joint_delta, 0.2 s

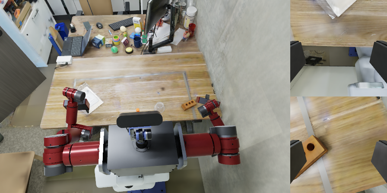R joints 112 -72 68 104 7 -92 -137, 416 -501 111, 51 -11 -85, -32 -95 -7, 78. L joints -114 -90 107 -115 -10 138 -24, 377 434 165, -1 1 -100, 2 -100 -1, 78. Camera -184 -14 1309, 49 -2 -87, -7 -100 -2

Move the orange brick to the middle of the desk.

R664454537342593382566500
